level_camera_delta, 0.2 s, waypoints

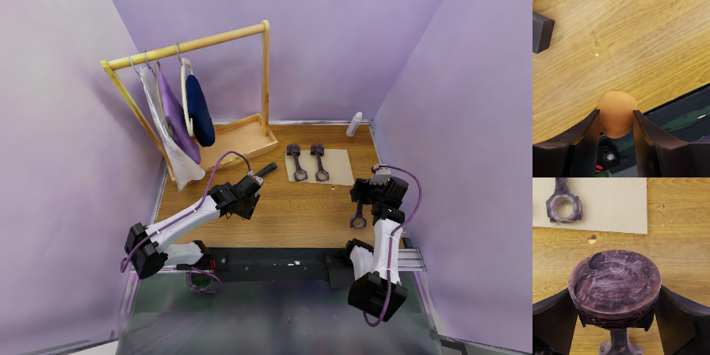R 393 825 396, -5 58 81, 100 5 2, 71. L -77 838 310, 24 91 34, 89 -6 -45, 31. Camera 976, 0 87 49, 100 0 0

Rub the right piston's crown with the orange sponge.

R501538498477497504460 L500528500499489505469
